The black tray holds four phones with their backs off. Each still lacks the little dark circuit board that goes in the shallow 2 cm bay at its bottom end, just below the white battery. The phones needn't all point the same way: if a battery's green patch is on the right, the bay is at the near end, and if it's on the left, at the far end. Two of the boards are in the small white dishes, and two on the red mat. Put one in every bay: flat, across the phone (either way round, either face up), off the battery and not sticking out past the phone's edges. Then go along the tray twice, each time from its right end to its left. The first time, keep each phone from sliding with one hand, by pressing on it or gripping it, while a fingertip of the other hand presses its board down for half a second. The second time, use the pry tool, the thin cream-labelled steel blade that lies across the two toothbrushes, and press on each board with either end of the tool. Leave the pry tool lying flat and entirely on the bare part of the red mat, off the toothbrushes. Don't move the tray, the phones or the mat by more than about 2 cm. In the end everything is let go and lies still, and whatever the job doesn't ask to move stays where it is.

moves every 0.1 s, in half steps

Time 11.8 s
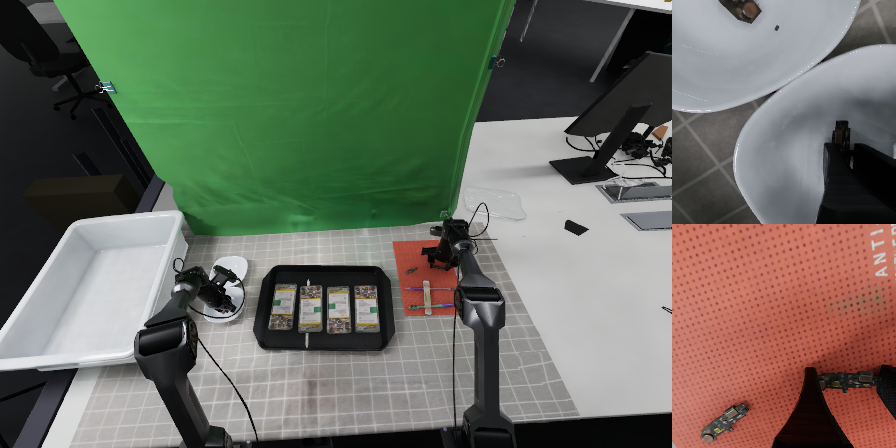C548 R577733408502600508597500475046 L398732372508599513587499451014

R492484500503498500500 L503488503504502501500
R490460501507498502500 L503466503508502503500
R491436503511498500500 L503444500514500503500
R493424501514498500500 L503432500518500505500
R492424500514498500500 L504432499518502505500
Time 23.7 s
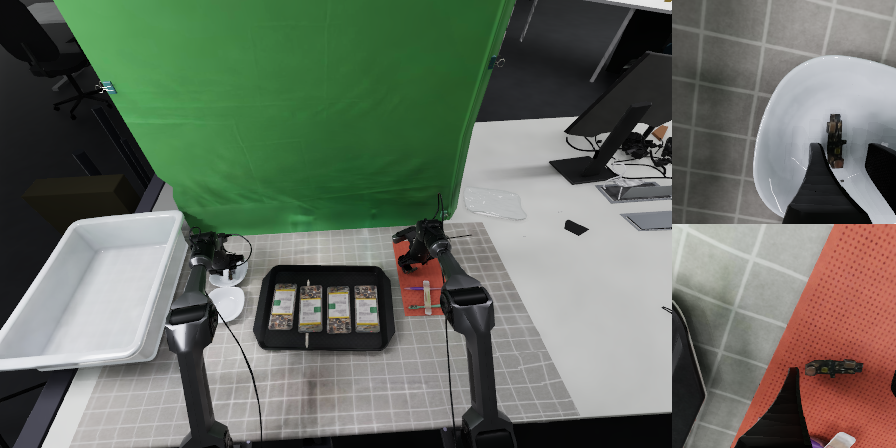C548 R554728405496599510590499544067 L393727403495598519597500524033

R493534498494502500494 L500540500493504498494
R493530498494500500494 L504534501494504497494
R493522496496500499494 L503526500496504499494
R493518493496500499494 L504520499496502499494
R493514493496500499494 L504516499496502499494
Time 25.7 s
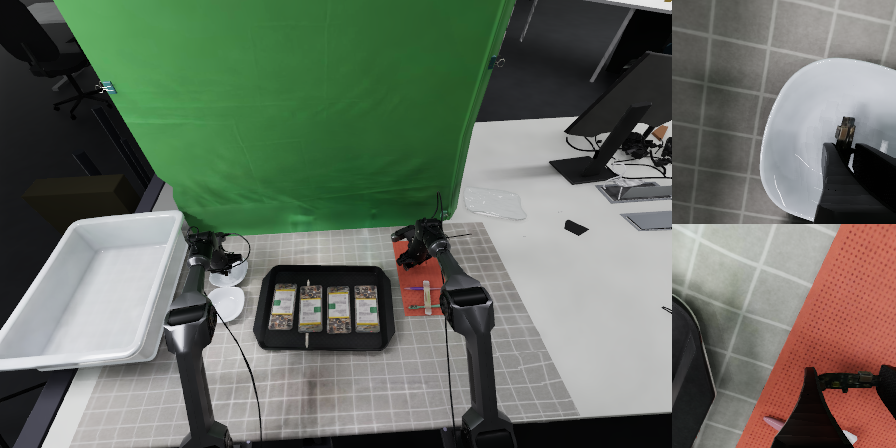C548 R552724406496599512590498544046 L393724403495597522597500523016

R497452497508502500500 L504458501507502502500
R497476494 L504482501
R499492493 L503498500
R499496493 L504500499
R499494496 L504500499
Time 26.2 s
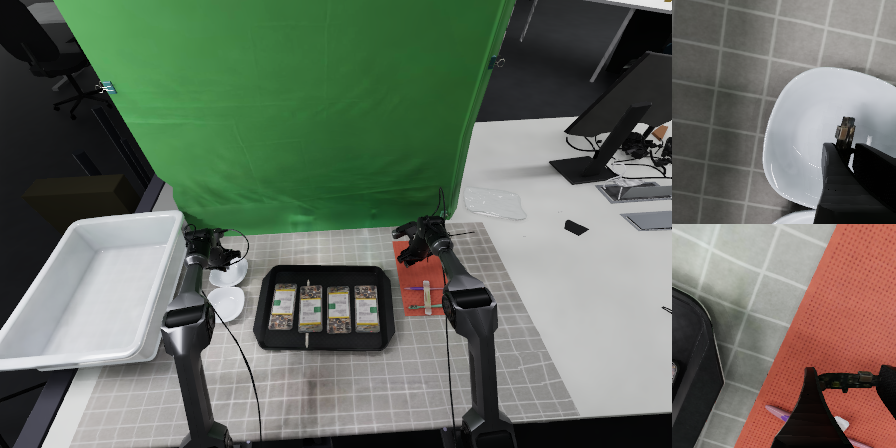C548 R552721406495599515590498544046 L393720404494597525597500523016

R499492499 L504502499
R499494499 L504500499
R497496497
hold
hold
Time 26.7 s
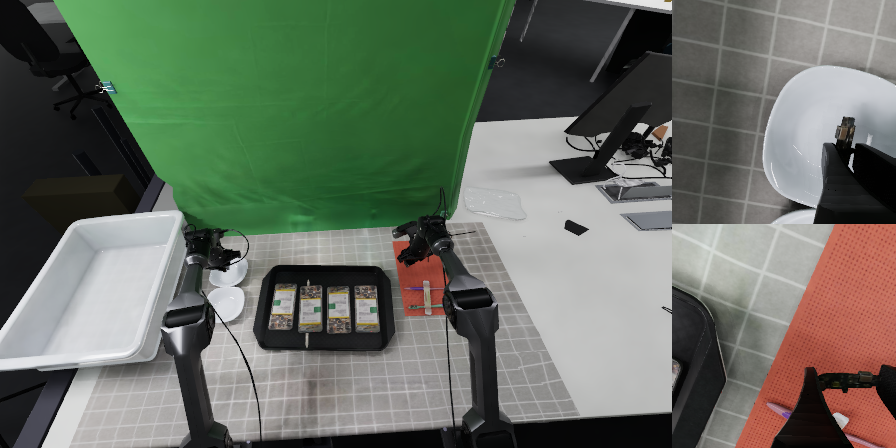C548 R552720405495599515590498543046 L393720403494597524597500523016

hold
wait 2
R490502487 L521500488500508500500
R479502473499504501500 L541502474497516500500
R457502447499508501500 L580502451494536503500
R442500428499514501500 L607498435494552506500
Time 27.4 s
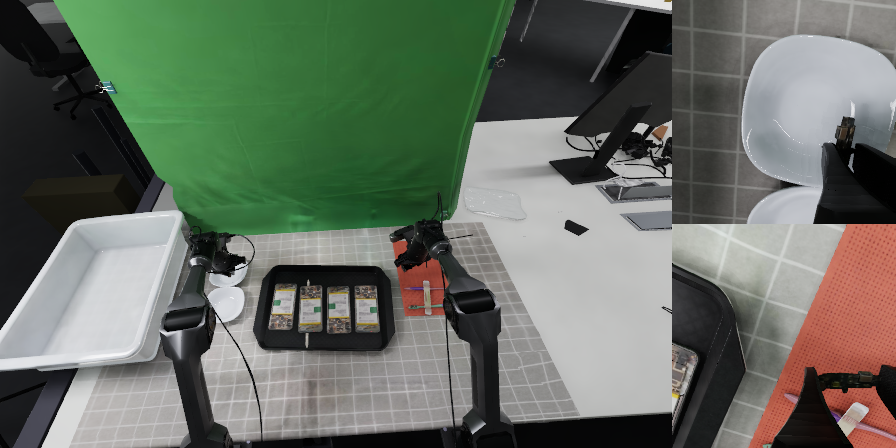C548 R549720401495599514591499541046 L398720398496598521599501515016

R428498414496520501500 L629498423494572506500
R421498407496526501500 L637498418494586506500
R420500402496530501500 L637500415494594503500
R420500400496534501500 L634500415494600503500
R421500398496534501500 L633502413496602501500
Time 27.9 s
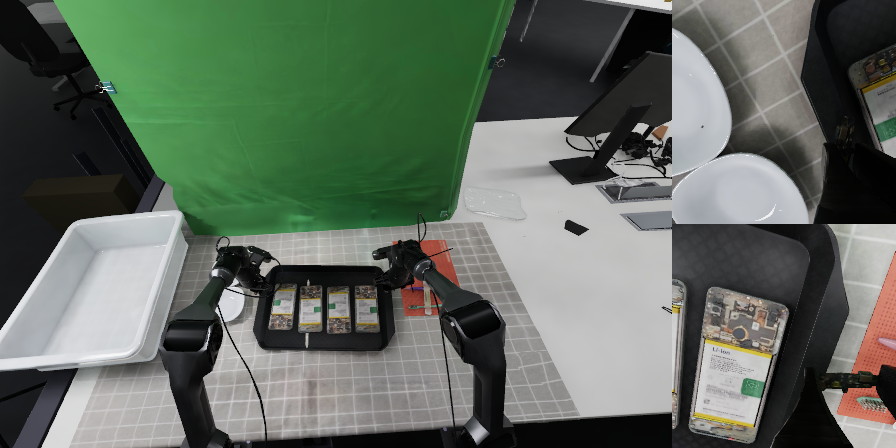C548 R531719378497599511597500523046 L428719379505599514586503449016

R423502400496534501500 L632502412497602500500
R425504402496532501500 L633502410500600497500
R428506405496530501500 L635502406500598494500
R438524418497526500500 L629514412502586493500
R446538430497520500500 L622528416503574492500
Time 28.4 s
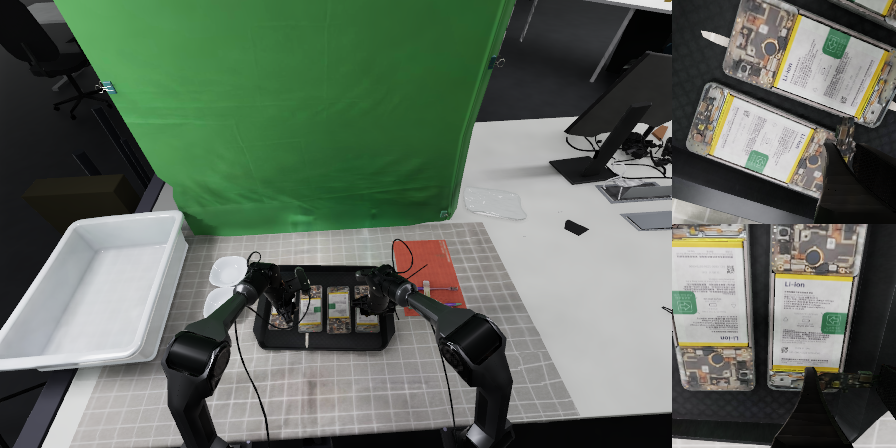C548 R515721358499600509600501503046 L455720361515599505533500406016

R464544451500514500500 L590544438503552494500
R478540468500510500500 L563554456503536494500
R490532484 L534546475501518496500
R494526491 L519538485500508497500
R499520496 L509526492
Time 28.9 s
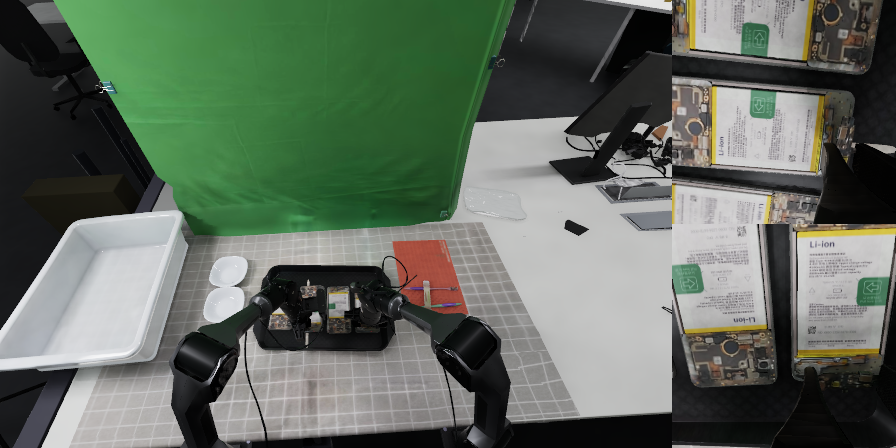C548 R511726353498599510600502497046 L466726353519598504512501401016

R501516496 L503518494
R503514497 L501514496
R506514497 L500512494
R506514497 L500512494
R506514497 L500514494
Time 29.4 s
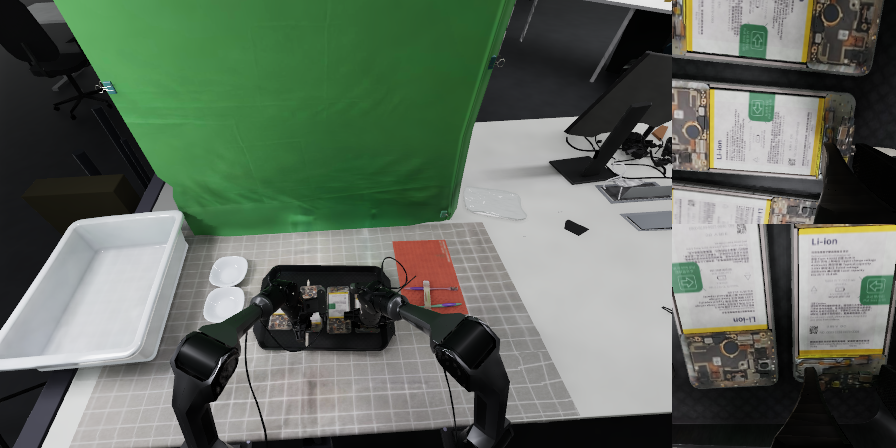C548 R511727353499600510600502497046 L466727353519598504512501401016

R504512499 L500512494
R501506499 L500506497
hold
hold
hold
R499506501 L500506503499498501500
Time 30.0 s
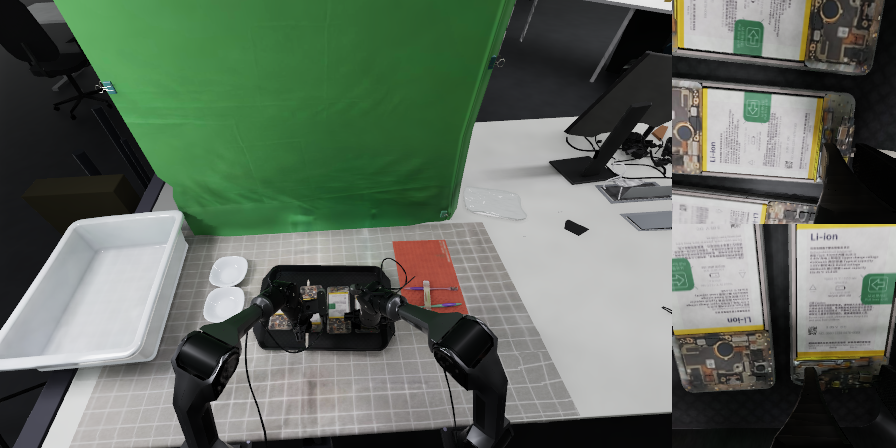C548 R511728353500600509600501497046 L466728353519598503512501401016

R497510503499502499500 L500512506
R497510503 L501510507
R496504504 L501502507
R494496506 L501496507
R494494506 L501494507
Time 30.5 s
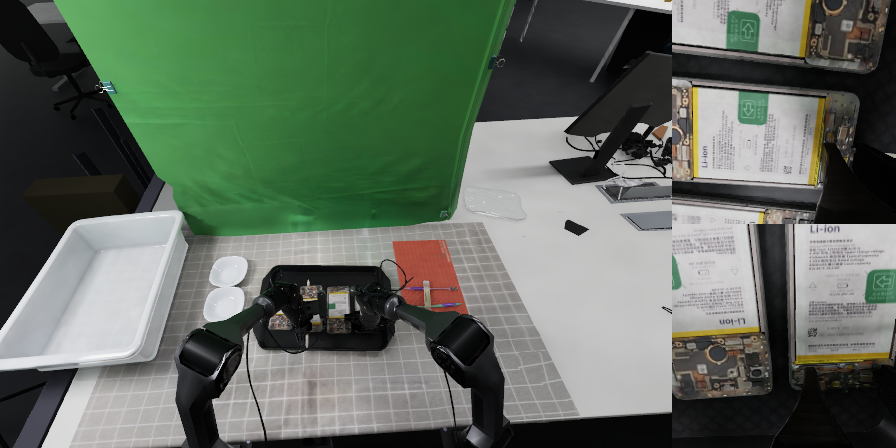C548 R511730352501600508600499496046 L466730353518598501512499401016

R496494504 L501494507
R496496504 L501494507
R496496504 L501494507
R497496503 L503496506
hold
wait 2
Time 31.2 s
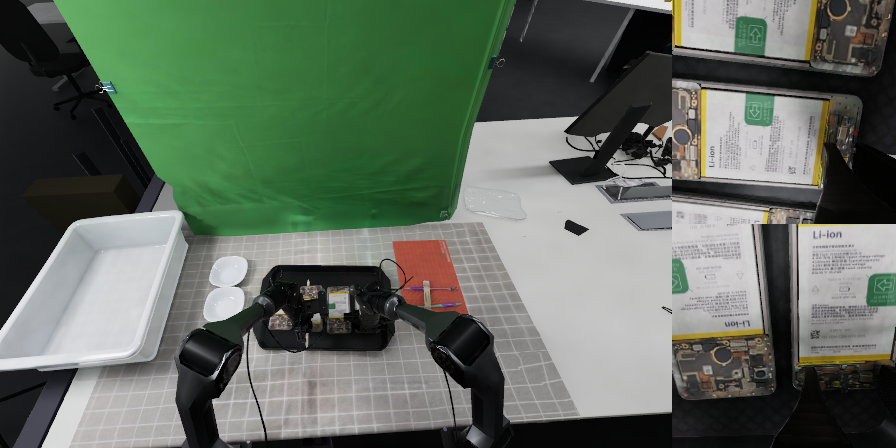C548 R511730353501600508600500496046 L466730353518598502513500401016

hold
R500492500500500500514 L500490500500500500514
R500486500500500500511 L501480501500500500512
R500480500506478506500 L520462514503494497506
R500478500510458513500 L538448525504488493500
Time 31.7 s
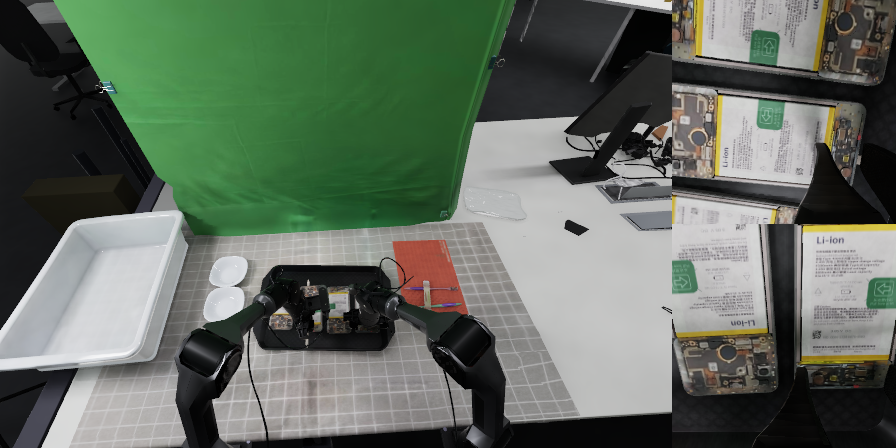C548 R511728353499599510600501502058 L468727356520598505515502401027

R501480496515436519500 L573458549509474486500
R500484497521428522500 L601474567510464479500
R499490499515450516500 L576494547506470483500
R499492501510474510500 L541502522502482490500
R499494501503494506500 L511502506499494496500
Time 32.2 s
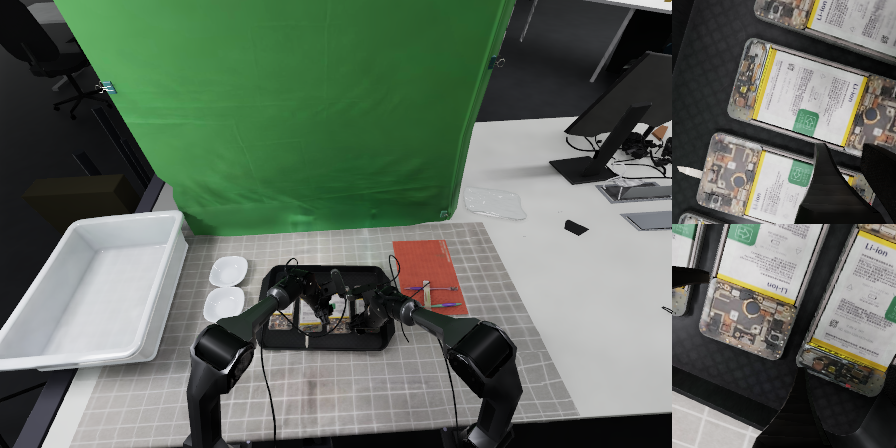C548 R510726353485598516593509537058 L481723365526596514531505405027

R501496499 L504500501
R500496497
R500496497
hold
hold
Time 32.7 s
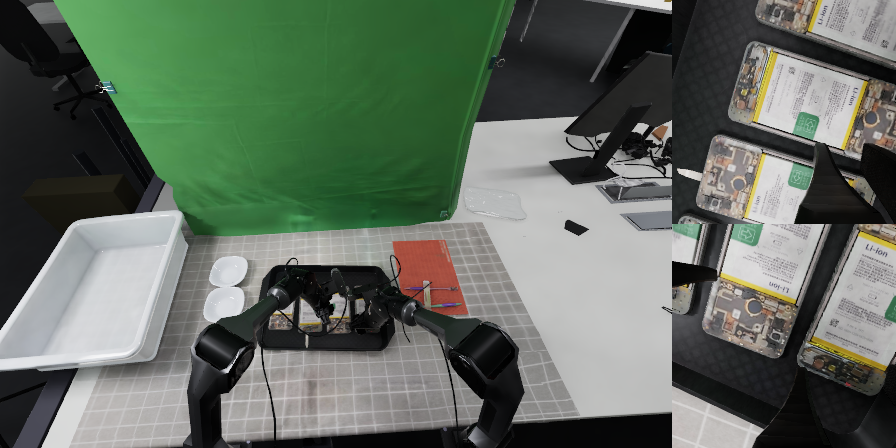C548 R510725353483597516592510537058 L482723365527595514532505405027

hold
hold
hold
R501504501511474506460 L508500526501494496473
R500508500524446513460 L518500550504488493473
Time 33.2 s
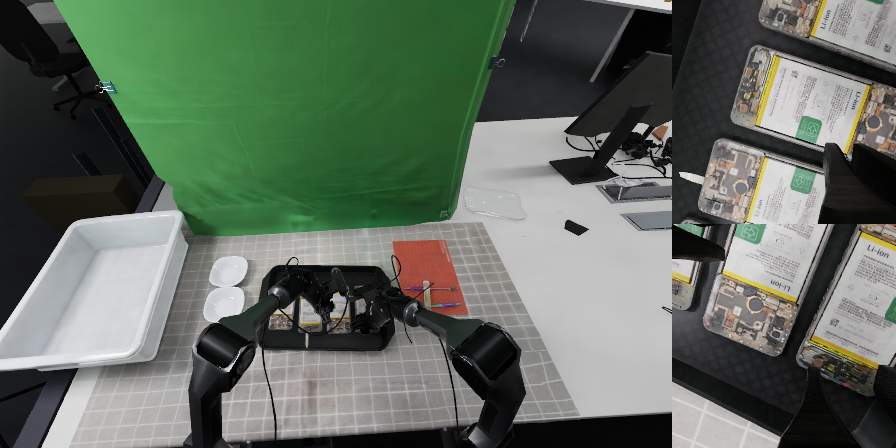C548 R511726352480596517589511544033 L483723367528595514533505406007

R499510501535426516460 L531500578507474482487
R496508501542420518477 L542500596509462475500
R496508504541430513494 L555500589510460470500
R497510506539438512500 L565500576510460470500
R497508506528462506500 L583502548509468475500
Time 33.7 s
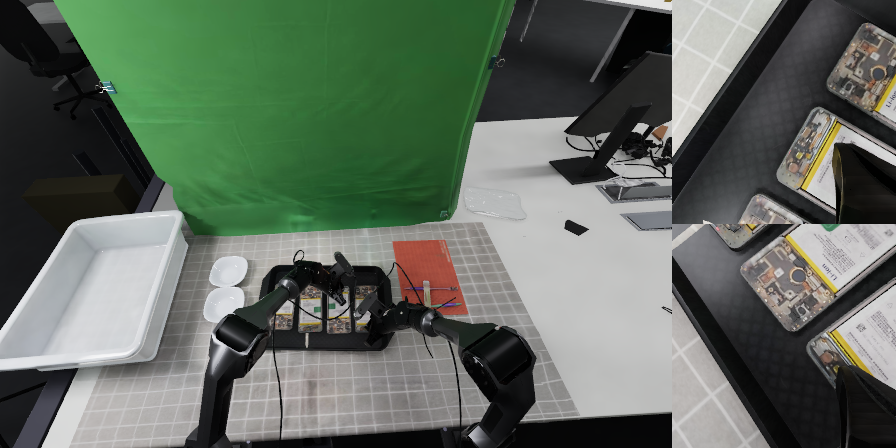C548 R511728352459588525557504582000 L493724383537589527554502416000

R499502504515480505500 L601504524506476477500
R499500501506494500500 L596512507503486486500
L581520503504492493500
L545516504
L518506507
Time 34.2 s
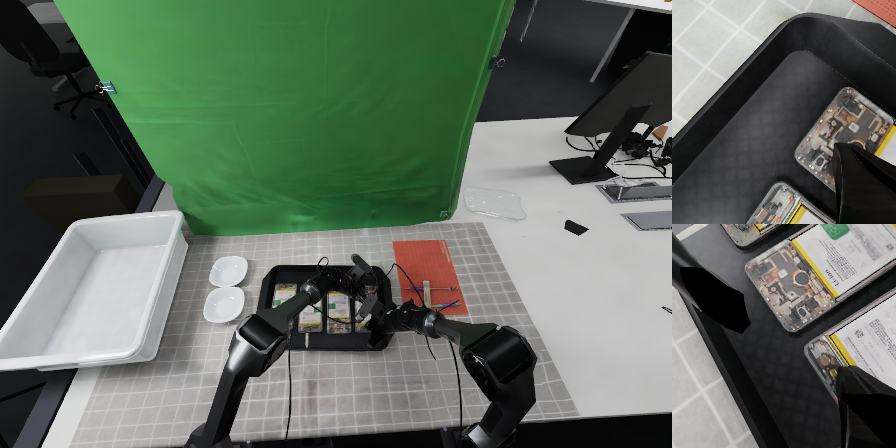C548 R511728353456586527553501585000 L509729383541586531561499421000

R497502497 L504498507
L501492510
L500492508
L501492507
L500494506
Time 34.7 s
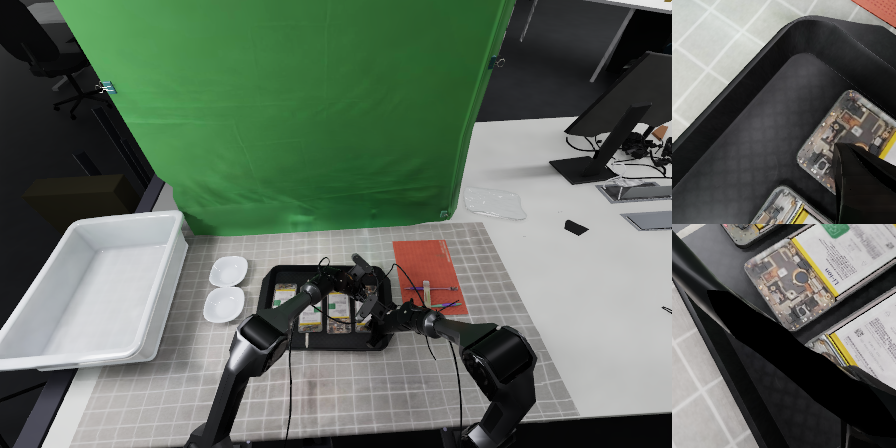C548 R511728353457586527553501585000 L509729384541585532562500421000

L500496503
L501496501
hold
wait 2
R497506497499498499500 L499508499496502501500
R494512491496498496500 L497520497
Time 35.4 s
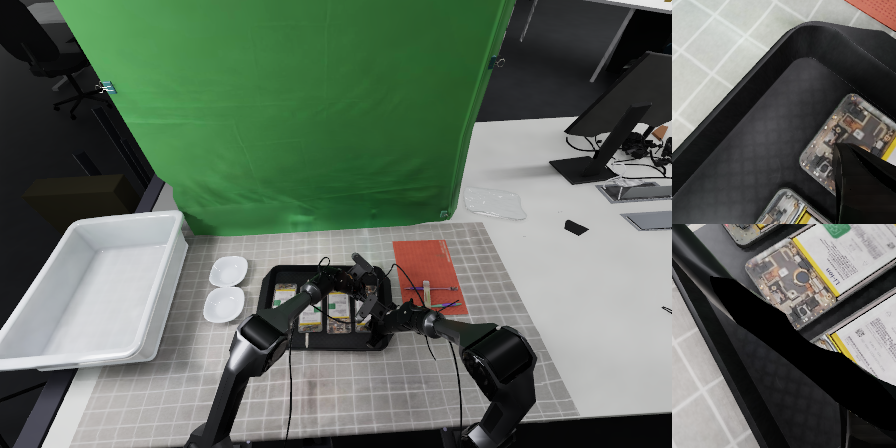C548 R511728352457586526553501585000 L509728385541585533562501421000

R500524483492498494500 L488548481487502510500
R505532476487498493500 L478578466477504514500
R505528482490498496500 L478570466479502512500
R505524482490498496500 L481562469481504512500
R506526483490498496500 L481562469481502512500
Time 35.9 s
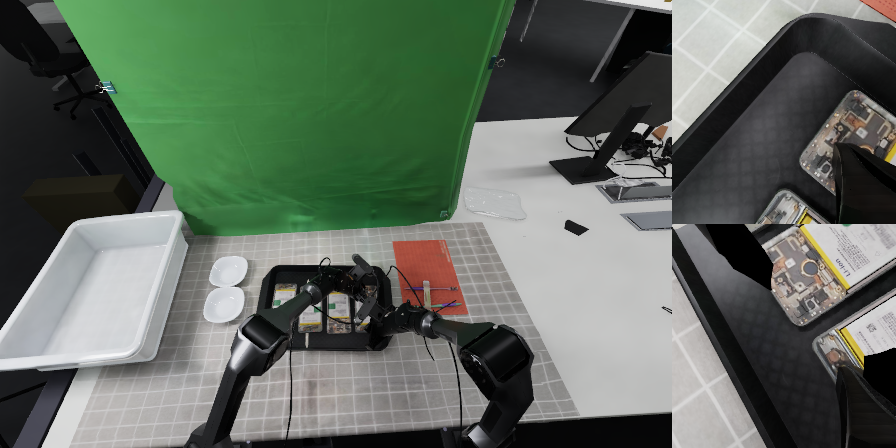C548 R511730351458587525553501585000 L509730385540586532562500421000

R507528482490498496500 L479564467481502512500
R507528479490498496500 L479566467480502514500
R509530478487498496500 L478568466479504512500
R507526482490498496500 L479566467479502512500
R506522486492498497500 L481562469481502512500
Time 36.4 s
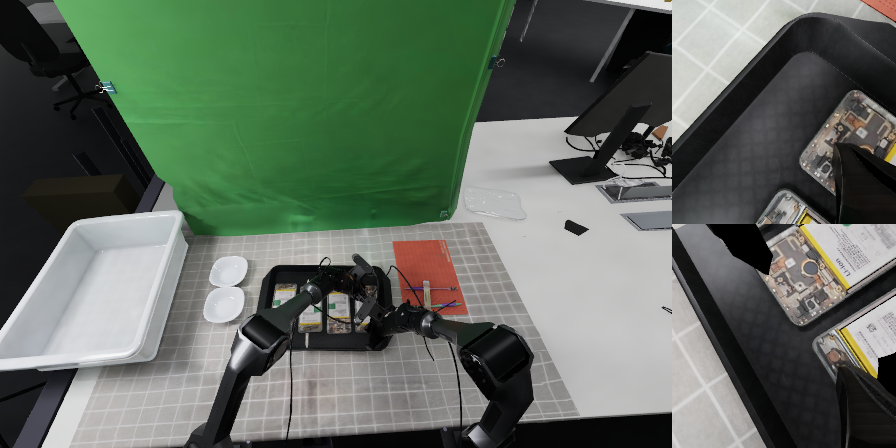C548 R511730351458588525553501585000 L509730385540586532562500421000

R500508497497500500500 L492524489493500504500
R497494508504500501500 L503488509504500496500
R490482510 L493480507
R486470508 L483472505
R464470509 L455474508
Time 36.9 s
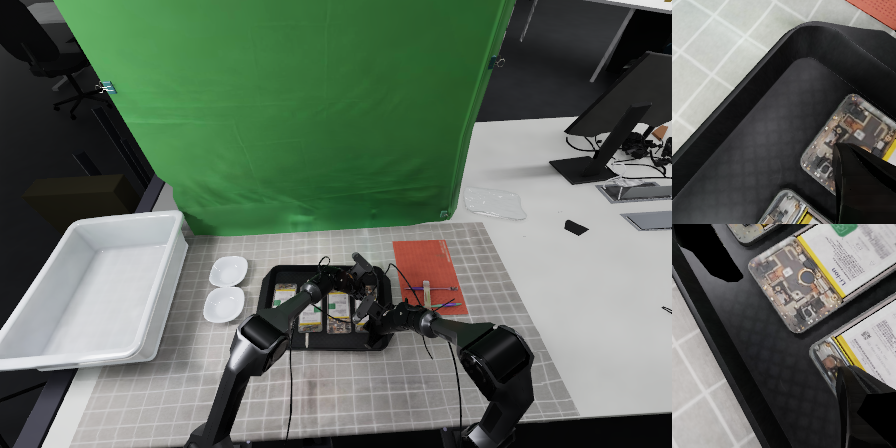C548 R509728353459587526553500585000 L509727385541585533561501421000

R448476509500500503500 L431482509
R426488510501500504500 L408498511499498501500
R415500510 L399508511
R426514507 L418518510
R443520510 L436522509
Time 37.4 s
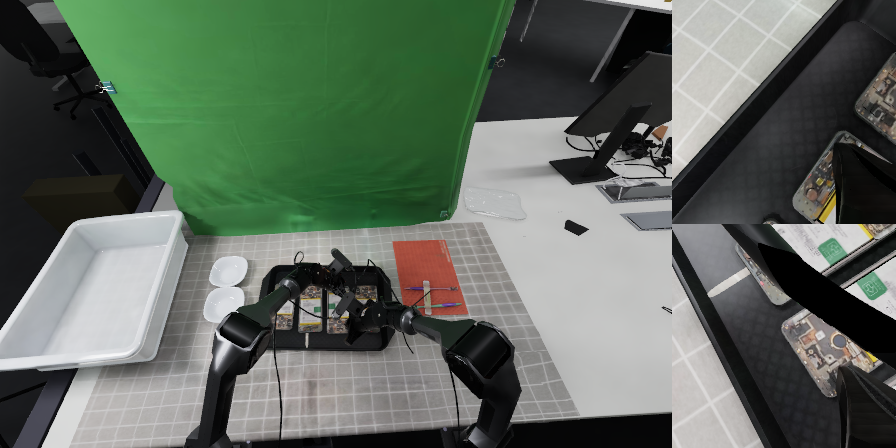C548 R495726353457587525552501585000 L493726388540585533562501422000

R469516511 L465518504
R487508510 L482510498
R496502510 L492504497
R497500508 L494502497
R497500508 L494502497
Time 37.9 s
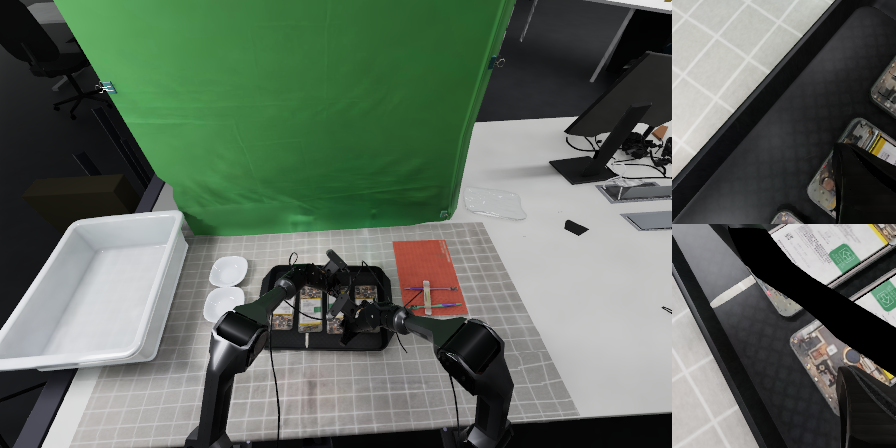C548 R492728354457587525552501585000 L489728389541585533562501421000

R498500507 L494502497
R500500506 L494502497
R500500506 L496500499
R500500503
hold
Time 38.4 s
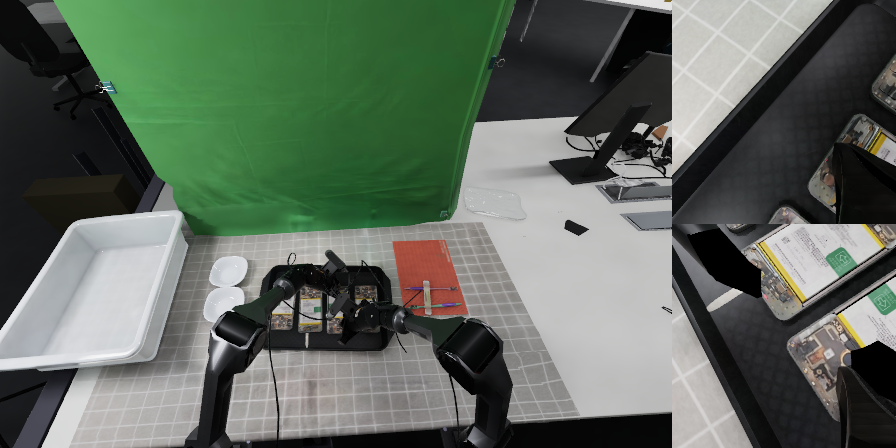C548 R491728355457587526552501585000 L489728388541585533562500422000

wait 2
R506510500499502499500 L506506497499502501500
R511522500494502497500 L510512493
R516532490492500494500 L506538477489504505500
R519536482487500493500 L499564462480506508500
R516530479487500493500 L496568459479506510500
R517530478487500493500 L495564457479506510500
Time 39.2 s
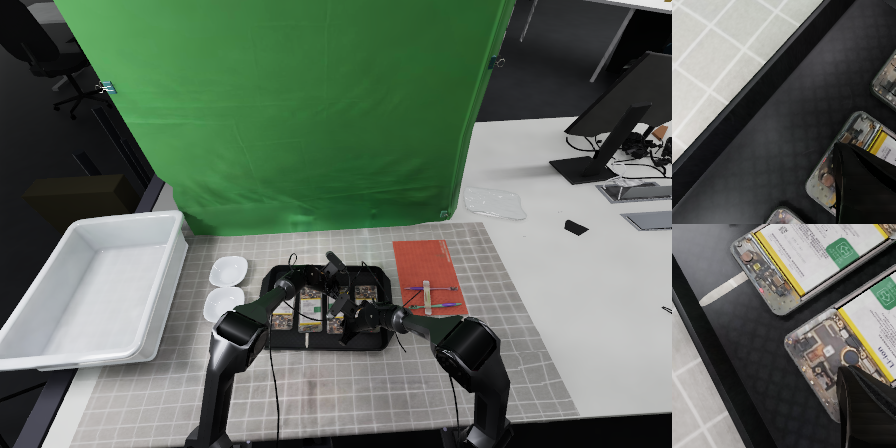C548 R492730355458587525552501585000 L489730388541586532562500421000

R517532478487500493500 L494564459479504510500
R516534476487498493500 L495566457479506510500
R517534475486498491500 L494566456477506511500
R519536473485498493500 L492568455477506511500
R519534476487500493500 L496558462480506508500
R517532478487500493500 L498550469484504507500
R509512494496502499500 L504518487494502503500
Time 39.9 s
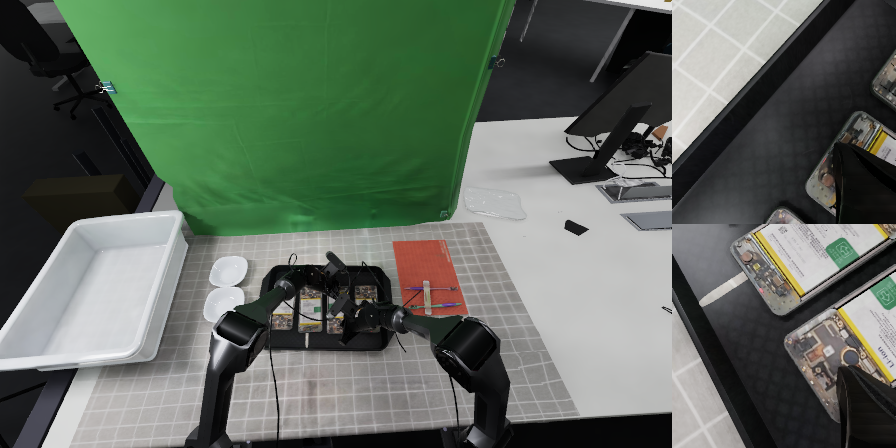C548 R492730355458587525552501585000 L489730388541586532562500421000

R500490511503504503500 L511488506504500499500
R493478507 L499478504
R484466504 L487470498
R453468498501500501500 L448472495
R425476489 L411484491
R396488481500498503500 L383500491500500503500
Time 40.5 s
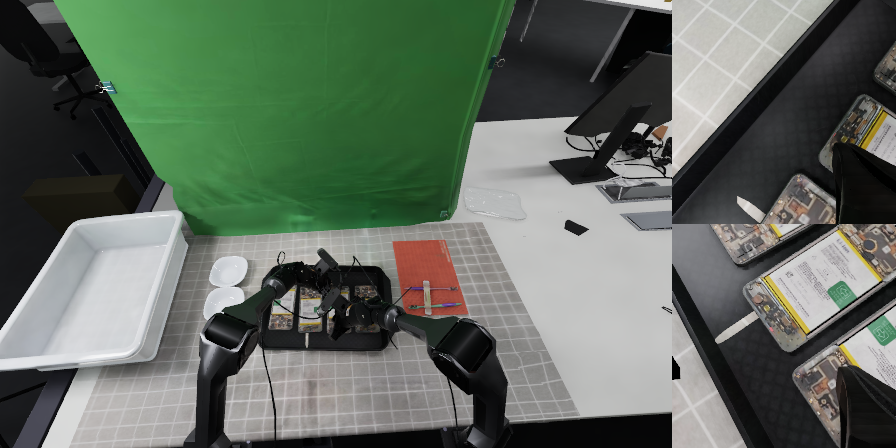C548 R483725357457586528554499584000 L480725387541585533562501422000

R382502478 L377506491
R403514480 L405516491
R430522485 L432524493
R466520491 L469520494
R490512496 L489510497
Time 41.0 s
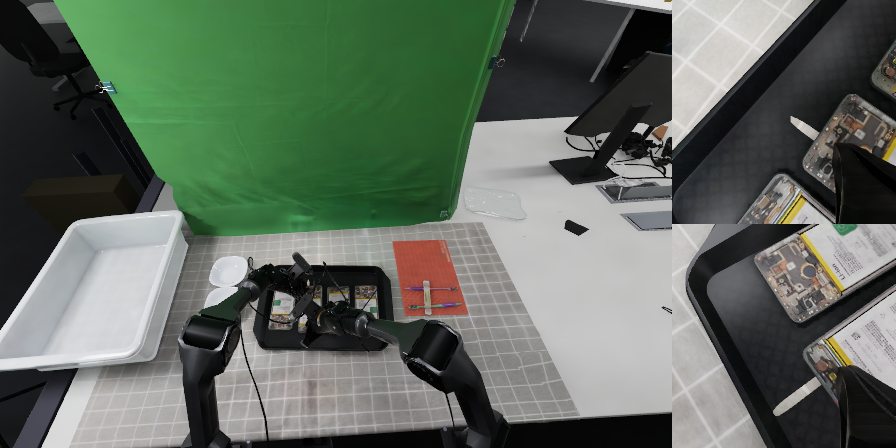C548 R466728354456586528553500585000 L463728386541585533562501422000

R501504496
R504502496
R504502496
R504502496
R503502497
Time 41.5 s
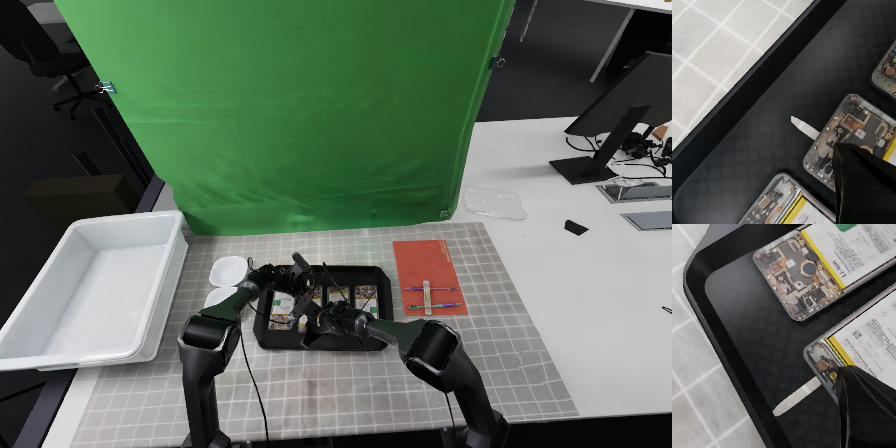C548 R466728354457586527554500584000 L463728386541585533562501422000

hold
hold
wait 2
R501506501 L506514492496502501500
R503512503499500499500 L509524486493502501500
R516536490492498491500 L507538476489504503500
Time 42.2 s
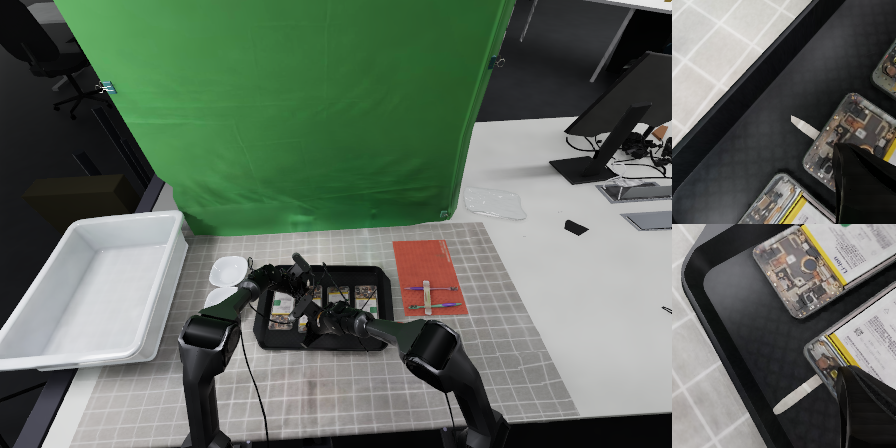C548 R467729353458587527554500584000 L463728386541585533562501422000

R530558476485498484500 L506550469484504504500
R532556475485498484500 L506542472486504503500
R534558472483500483500 L506538472487504504500
R536558474485500481500 L506540472487504504500
R536558471485500481500 L506542472487504504500
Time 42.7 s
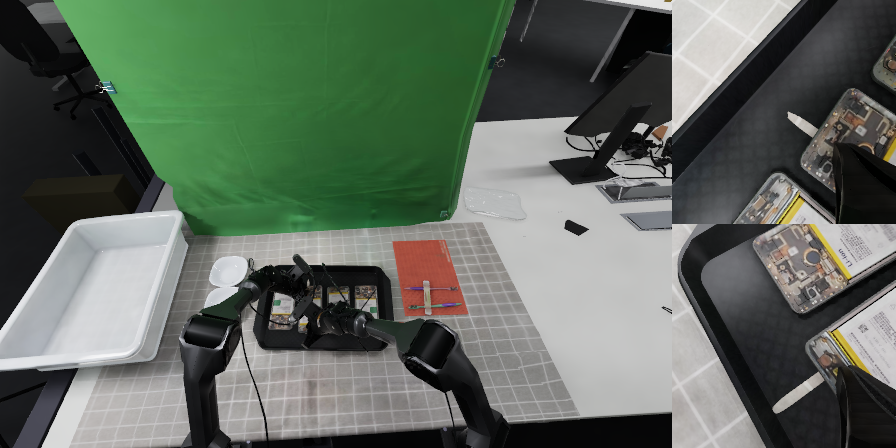C548 R467730353459587525553500585000 L463730385540586532562500421000

R536560471483500483500 L505544470484504504500
R537562470482500481500 L505546468484506504500
R532554475485500484500 L505542470487504504500
R527544479488500487500 L505540473487504504500
R511516495497500497500 L506516489496502501500
R494488508504502507500 L508492506504502501500
R489476508503502506500 L500484506
R486466508 L496474504
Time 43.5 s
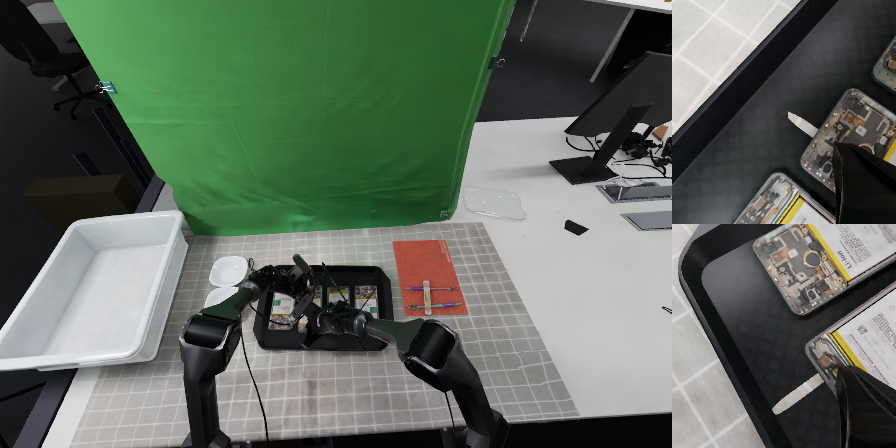C548 R466729354458587525553500585000 L463730386540586532562500421000

R463466511 L472474511
R445472515 L449476519
R422488517501500501500 L422486525501500501500
R411504514 L408494531
R423516510 L423506527
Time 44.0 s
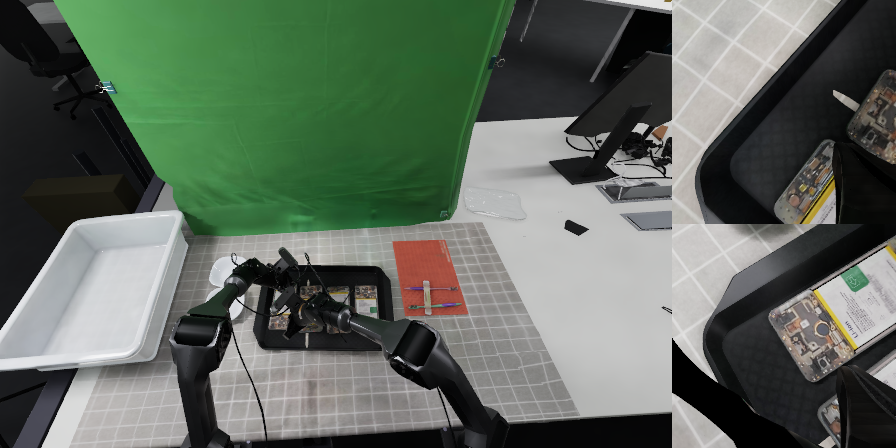C548 R452725358456586527554501584000 L450726391539585534563502422000

R440524507 L443518519
R469520505 L474518508
R487512501 L494510500
R496504499 L504504499
L504502499
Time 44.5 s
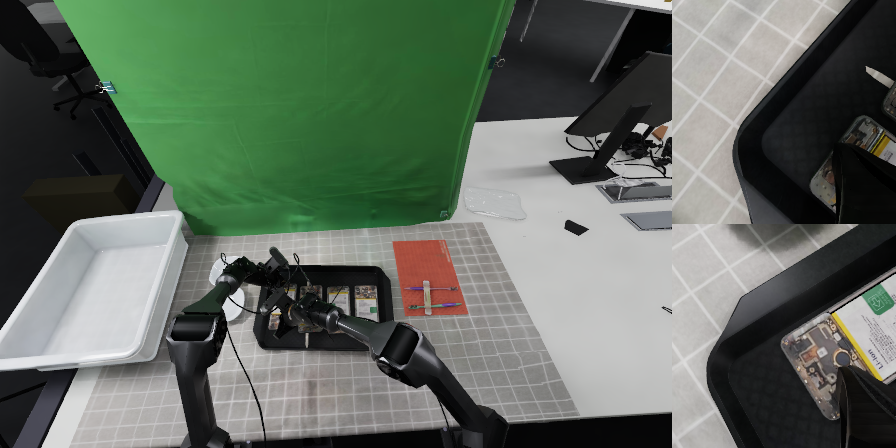C548 R447728359457587526554501584000 L444728392539586534562502422000

hold
L503502500
hold
hold
hold
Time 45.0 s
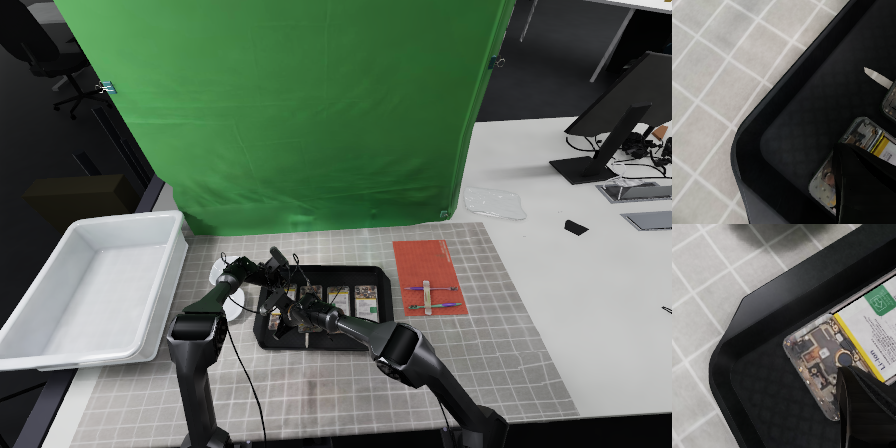C548 R447728359457586526553501584000 L445728392540586533562501421000

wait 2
R501510496499498499500 L506506497
R500522492497498497500 L510512493497500500500
R516548482492498489500 L510530482492502500500
R530570474486498480500 L509548469484504501500
R529560478489500483500 L506548469484504501500
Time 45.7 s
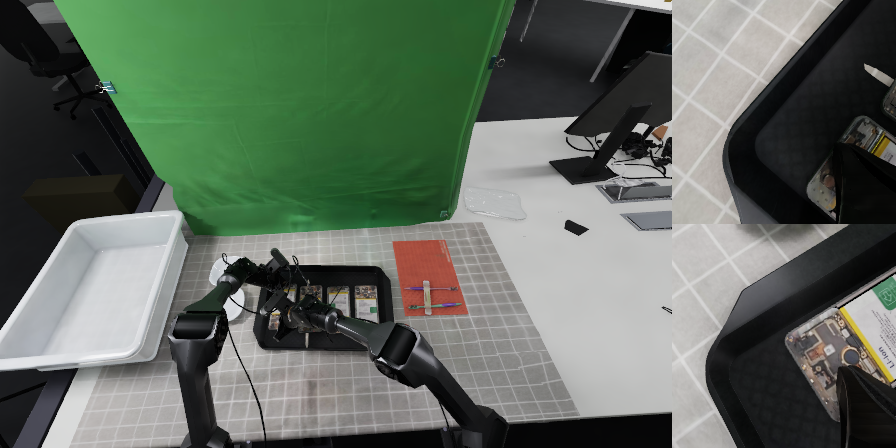C548 R447730358458587526553501585000 L445730392540586532562500421000

R529558478489500483500 L506546469486502503500
R529558478489500483500 L506546469486504503500
R530560476489498483500 L506548466484504501500
R530564476488498481500 L506548466484504501500
R532564475488498481500 L505550465484504501500
R530562476488500481500 L506544469487502501500
R529560478489500483500 L506536475489502503500
